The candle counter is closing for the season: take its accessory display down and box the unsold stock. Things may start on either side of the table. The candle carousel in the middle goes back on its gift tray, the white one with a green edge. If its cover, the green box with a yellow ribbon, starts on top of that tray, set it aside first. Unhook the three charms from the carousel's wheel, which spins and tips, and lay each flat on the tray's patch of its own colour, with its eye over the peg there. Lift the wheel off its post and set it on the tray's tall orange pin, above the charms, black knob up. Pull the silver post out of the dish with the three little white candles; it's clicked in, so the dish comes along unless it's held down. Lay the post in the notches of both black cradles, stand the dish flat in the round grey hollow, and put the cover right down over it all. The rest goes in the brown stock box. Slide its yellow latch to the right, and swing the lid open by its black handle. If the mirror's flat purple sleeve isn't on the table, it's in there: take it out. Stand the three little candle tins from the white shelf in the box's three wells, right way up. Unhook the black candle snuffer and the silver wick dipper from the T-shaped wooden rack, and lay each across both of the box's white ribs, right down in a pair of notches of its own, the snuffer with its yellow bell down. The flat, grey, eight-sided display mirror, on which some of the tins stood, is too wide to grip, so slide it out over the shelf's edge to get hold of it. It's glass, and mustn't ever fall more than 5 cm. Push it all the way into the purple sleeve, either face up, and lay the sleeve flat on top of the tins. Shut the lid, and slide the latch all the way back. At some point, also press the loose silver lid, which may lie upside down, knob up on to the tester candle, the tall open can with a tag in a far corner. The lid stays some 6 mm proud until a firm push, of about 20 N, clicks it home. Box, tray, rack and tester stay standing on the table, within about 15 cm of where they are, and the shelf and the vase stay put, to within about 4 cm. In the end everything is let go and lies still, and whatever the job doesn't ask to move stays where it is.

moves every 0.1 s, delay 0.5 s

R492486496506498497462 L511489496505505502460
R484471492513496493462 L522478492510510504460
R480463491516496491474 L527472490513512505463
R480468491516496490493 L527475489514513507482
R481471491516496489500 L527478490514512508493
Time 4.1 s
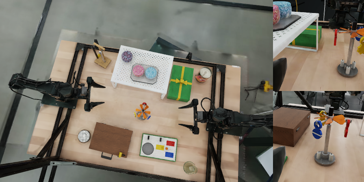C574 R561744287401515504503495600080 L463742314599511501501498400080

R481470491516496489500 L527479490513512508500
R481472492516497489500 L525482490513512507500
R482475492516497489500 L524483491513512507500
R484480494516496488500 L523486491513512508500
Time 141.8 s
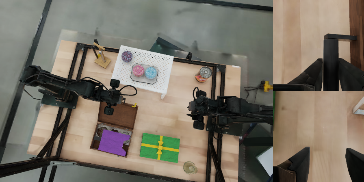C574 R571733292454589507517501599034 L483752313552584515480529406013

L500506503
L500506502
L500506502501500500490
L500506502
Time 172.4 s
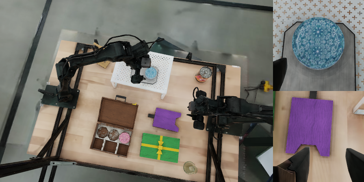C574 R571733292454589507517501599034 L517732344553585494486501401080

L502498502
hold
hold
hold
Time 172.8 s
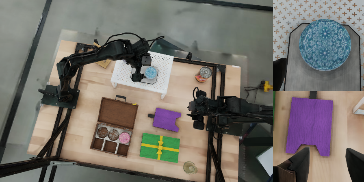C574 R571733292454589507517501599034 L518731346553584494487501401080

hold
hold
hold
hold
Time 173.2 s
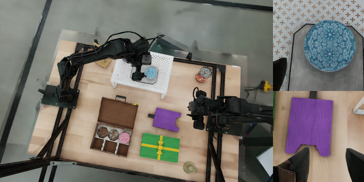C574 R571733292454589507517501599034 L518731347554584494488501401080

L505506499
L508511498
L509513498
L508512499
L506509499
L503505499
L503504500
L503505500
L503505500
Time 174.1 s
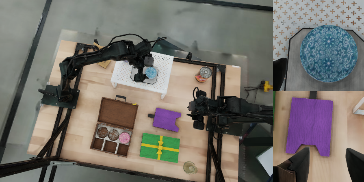C574 R571733292454589507517501599034 L522735346554584493487501401080

L503504500
L503505499
L503504500
L502503500
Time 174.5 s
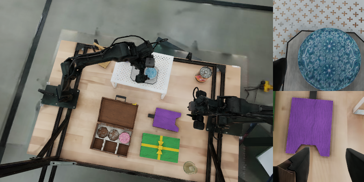C574 R571733292454589507517501599034 L523737346554584493487501401080

L501502500
hold
hold
hold
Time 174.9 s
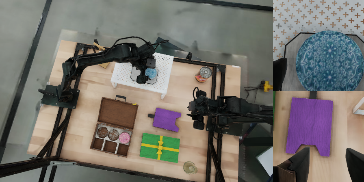C574 R571733292454589507517501599034 L524739345554584493487501401080

hold
L500500501500500500473
L500501500500500500473
L500500500500500500483
L500499500500500500492
L500500499500500500492
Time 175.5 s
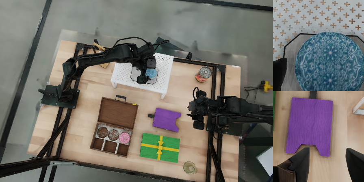C574 R571733292454589507517501599034 L525739345554584494487501401080

L500500500500500500492
L495489493
L490477486
L484484477
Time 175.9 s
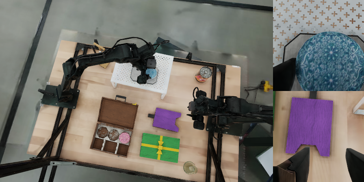C574 R571733292454589507517501599034 L525739345554584494487501401062

L481496472500501500490
L480505468
L488503480
L487502481
L483504476500501499490
L480506469
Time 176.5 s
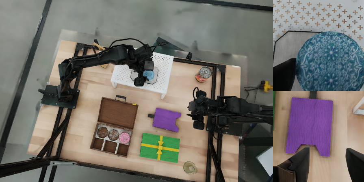C574 R571733292454589507517501599034 L519734337553584493486501401062

L488504480
L488504481
L483507476
L480507469499501500490
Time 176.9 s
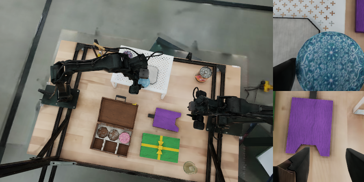C574 R571733292454589507517501599034 L513736327553585493485501401062

L487505481
L488505482
L484507477
L481509470
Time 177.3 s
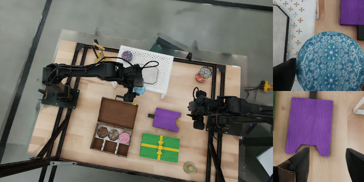C574 R571733292454589507517501599034 L507738317553584493484501401062

L488505482
L488506481500501500490
L484508477
L480510469
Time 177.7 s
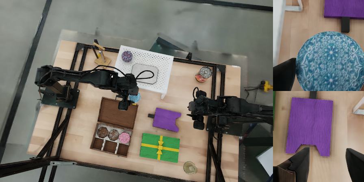C574 R571733292454589507517501599034 L501741308553585492484501401062

L488506482
L489506482500501500490
L485509478
L481512470
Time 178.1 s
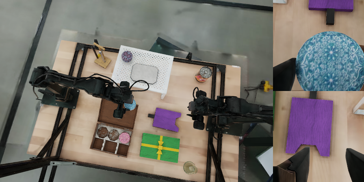C574 R571733292454589507517501599034 L495744298553585491482501402062

L488508481
L488508482
L485510477499501499490
L481513471
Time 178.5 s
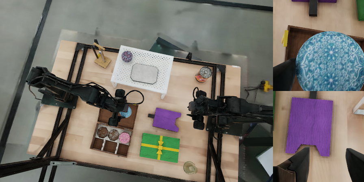C574 R571733292454589507517501599034 L490746290552585491481501402062

L489508482
L489508482
L487511479
L485512476500501501490
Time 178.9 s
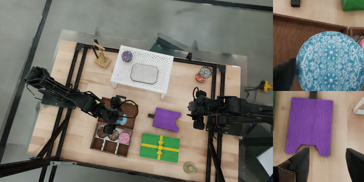C574 R571733292454589507517501599034 L483751279552585491481501402062

L488510481
L493505490
L496507495
L498509495
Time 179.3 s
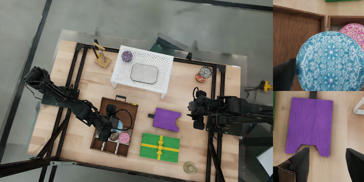C574 R571733292454589507517501599034 L477755271553584490480501402062

L497511495
L497508495
L498506496
L499505497
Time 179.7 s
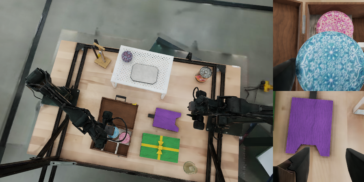C574 R571733292454589507517501599034 L474758266552585490479501402062

L499504498
L499504498
L498505498
L499505497
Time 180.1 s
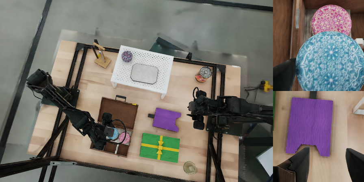C574 R571733292454589507517501599034 L473762264552585490479501402062

L499503498
hold
hold
hold
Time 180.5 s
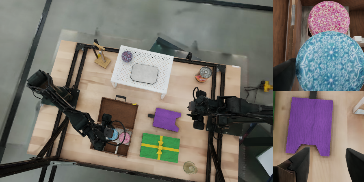C574 R571733292454589507517501599034 L472764263552585490479501402062

hold
L501508501
L501516501
L501519500499500499490
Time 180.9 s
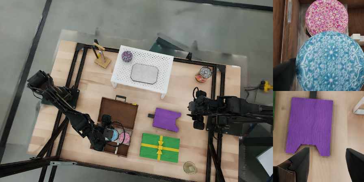C574 R571733292454589507517501599034 L472765262552585490479501402062

L500516499
L500513500
L500506500
L500506499
L500507500
L500507500
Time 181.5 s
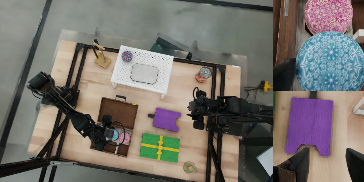C574 R571733292454589507517501599034 L472771263553584490480500402062

L500505500
L500505500
L500505500
L500505500
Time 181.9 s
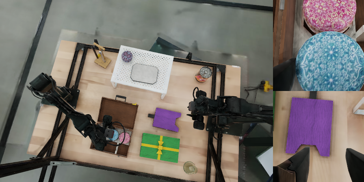C574 R571733292454589507517501599034 L472774263553584489480500402062

L500503499
L500501500500500500514
L500501500500500500507
hold
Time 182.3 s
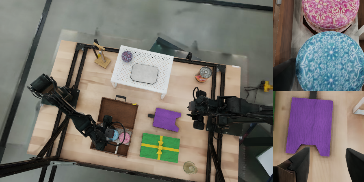C574 R571733292454589507517501599034 L472776263553584489480500402062

hold
hold
hold
hold
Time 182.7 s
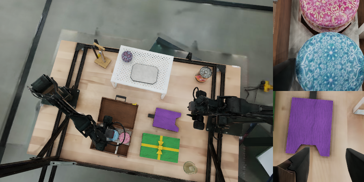C574 R571733292454589507517501599034 L472777262553584488479499402069

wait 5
L500482501
L500463503
L502455518500500501513
L503459531500500501513
L505463542500500501508
L505465545
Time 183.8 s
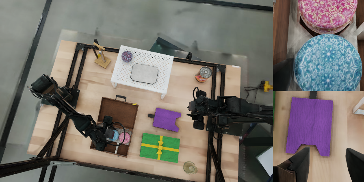C574 R571733292454589507517501599034 L472775262553584489480500402067

L505471540
L503477533500501501500
L503480529
L503486519
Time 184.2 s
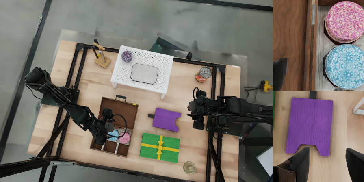C574 R571733292454589507517501599034 L473759274552585491481501402080

L503487520
L503485526500500501500
L504482533
L503488520
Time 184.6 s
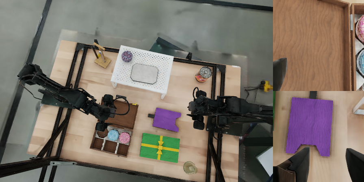C574 R571733292454589507517501599034 L475749290551586491481501402080

L503489520
L503487527500501501500
L505485534
L503489521
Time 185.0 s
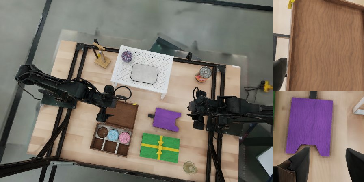C574 R571733292454589507517501599034 L476745299550586491482501402080

L503491521
L504490528500500500500
L505488534
L503491522
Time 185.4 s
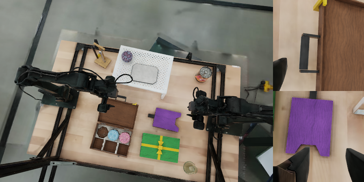C574 R571733292454589507517501599034 L477739312549587491481501402080

L503493521501501501500
L505492528
L505490535
L504493522
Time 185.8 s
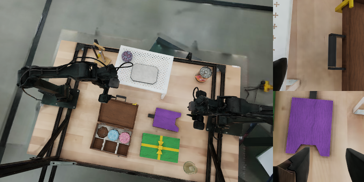C574 R571733292454589507517501599034 L479736323548587492482501402080

L504494523500500500500
L505495529
L505494536501500501500
L504496523
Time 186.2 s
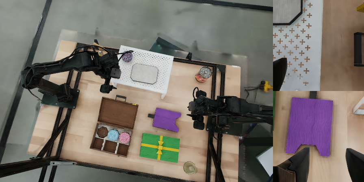C574 R571733292454589507517501599034 L480733334547588492482501402080

L503498523
L505499529
L505499534500500500500
L504499523
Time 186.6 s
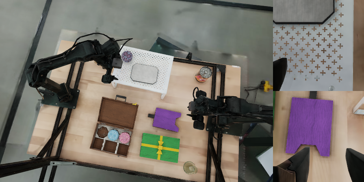C574 R571733292454589507517501599034 L481732344546588492482501402080

L504499519
L504499518500500500500
L503499517
L502499514
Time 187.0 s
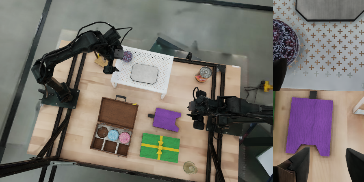C574 R571733292454589507517501599034 L482732356546589493482501402080

L503499510
L503499508501500500500
L502499506
L502499505
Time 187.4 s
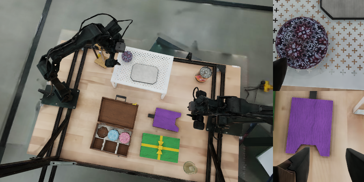C574 R571733292454589507517501599034 L483732365545589493483501401080

L502498504
L502498504
L501498504
L501499505
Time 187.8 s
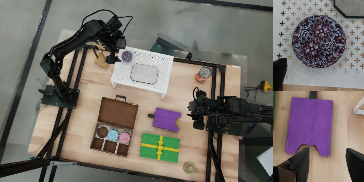C574 R571733292454589507517501599034 L484733369544589494483501401080

L502499502
L502499499
L501498498
L501498499
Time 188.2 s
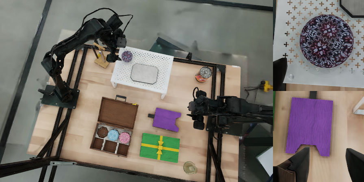C574 R571733292454589507517501599034 L484733372544590494483501401080

L501498499
L501498499
hold
hold
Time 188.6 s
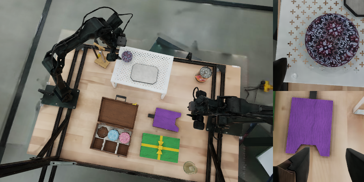C574 R571733292454589507517501599034 L484733372544589493483501401080

hold
L505505499
L509509497
L510511496
L508510498
L506509499
L504505499
L503505499
L503505499
L503505499
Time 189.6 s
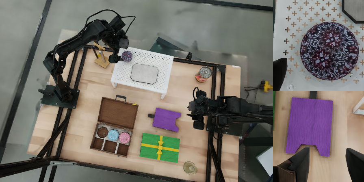C574 R571733292454589507517501599034 L487736371545589493482502402080

L503505499
L503505499
L503505498
L502503499
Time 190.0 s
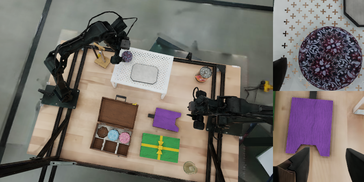C574 R571733292454589507517501599034 L489738371545589493482502402080

L501502500
hold
hold
hold
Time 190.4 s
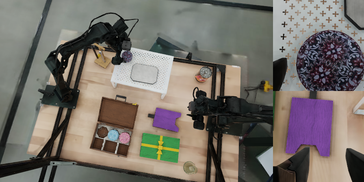C574 R571733292454589507517501599034 L490739370545589493482502402080

L500500500500500501473
L500501500500500501473
L500501500500500500483
L500499499500500500492
L500500500500500500492
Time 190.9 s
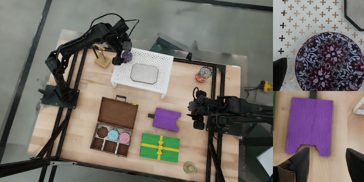C574 R571733292454589507517501599034 L491740370545589493482502402080

L500500500500501500492
L496487492
L494473483
L491477475
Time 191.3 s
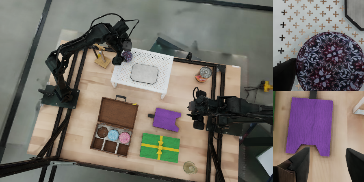C574 R571733292454589507517501599034 L491740370544589494483502402061

L489488469
L487496465
L492497477
L492497477
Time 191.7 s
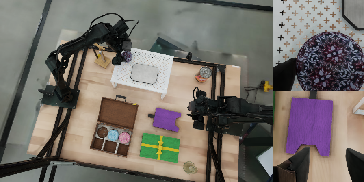C574 R571733292454589507517501599034 L489735367543590493482501402061

L489498472
L487498464499501500490
L491499477
L491500478
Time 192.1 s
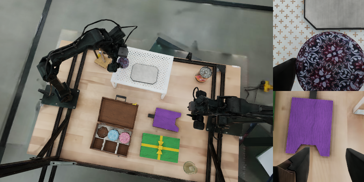C574 R571733292454589507517501599034 L486732355544590493482501402061

L489502472
L487503465
L491502477
L492502478
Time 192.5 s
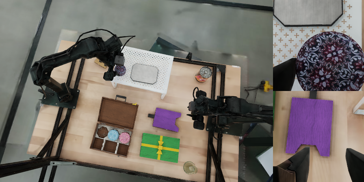C574 R571733292454589507517501599034 L482731345544590492481501402061

L490504472
L488506464
L491504477
L492505478
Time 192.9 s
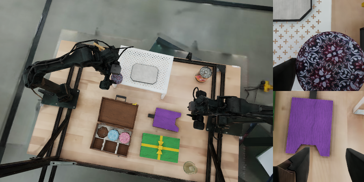C574 R571733292454589507517501599034 L478732333544590492481501402061

L490507473
L488510466499501500490
L492506478
L492506478
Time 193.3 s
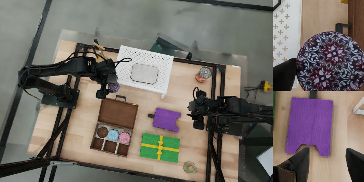C574 R571733292454589507517501599034 L474733322544590493481501402061

L490509474
L488512467
L492508479
L492508479
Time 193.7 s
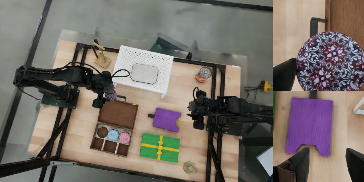C574 R571733292454589507517501599034 L471736311543590492481501402061

L491511474
L489514468
L493510480
L493511480
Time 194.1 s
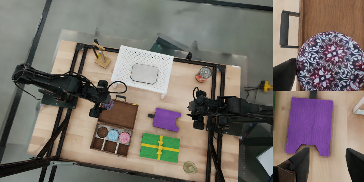C574 R571733292454589507517501599034 L466740299543590492481501402061

L491515475
L489518469
L493512480
L493512480499500500490
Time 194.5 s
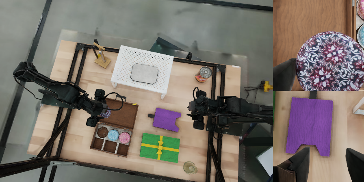C574 R571733292454589507517501599034 L463745289544590492480501402061

L492515477
L491516474
L493512479
L496507490
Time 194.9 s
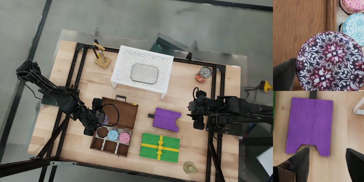C574 R571733292454589507517501599034 L460750280544590492480501402061

L498508494
L499510494
L498512494
L498509495
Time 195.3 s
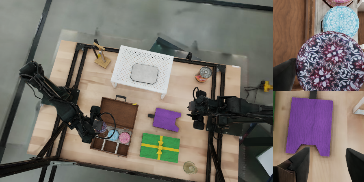C574 R571733292454589507517501599034 L456756270544590492480501402061

L498508497
L499505497
L500504497
L499504497
